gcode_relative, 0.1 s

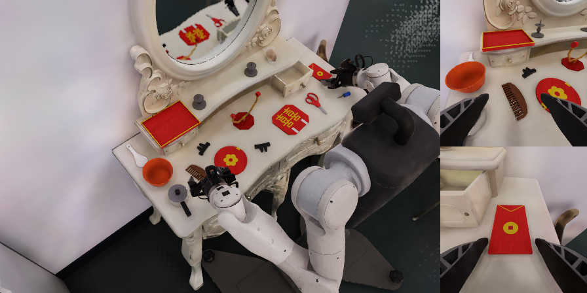R 426 -432 151, 81 6 -58, 7 -100 0, 75. L 352 294 250, 77 -24 -59, -28 -96 2, 82. Camera -124 614 1357, 41 -33 -85, -63 -77 0

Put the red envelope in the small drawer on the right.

T1 G91 G1 X1.1 Y0.1 Z-1.3 A0.0 B0.0 C0.0 S74.0
